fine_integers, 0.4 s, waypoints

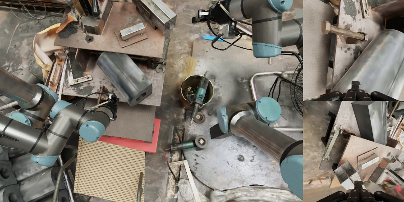R 338 -233 411, 43 54 -72, -22 84 50, 0. L 118 131 147, 62 -15 -77, 77 -8 64, 0. Camera -186 -29 1035, 31 -1 -95, -7 -100 -1
33818,-23258,41130,-1202,25314,7668,14,11777,13067,14655,18948,16600,5237,0

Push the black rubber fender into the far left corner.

33837,-23241,41122,-1212,25303,7679,6,11290,11151,6620,20087,15225,5616,0
